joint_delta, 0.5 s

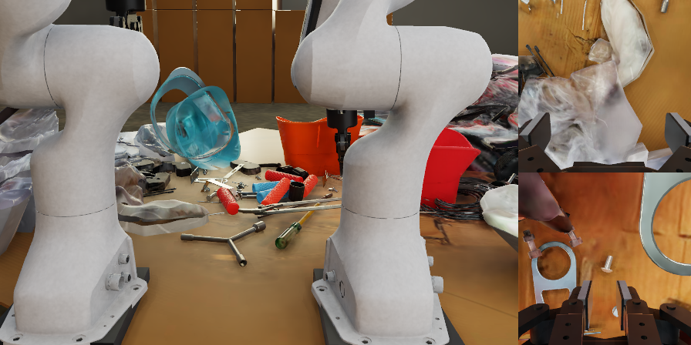R joints -1 23 -2 -128 -9 150 60, 538 -257 58, -2 -9 -100, -98 17 0, 20. L joints -1 -41 0 -153 0 113 45, 334 216 323, 2 1 -100, -100 2 -2, 85. Camera -678 -49 408, 96 1 -29, 1 -100 0

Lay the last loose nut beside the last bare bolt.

R532457544473507484501501
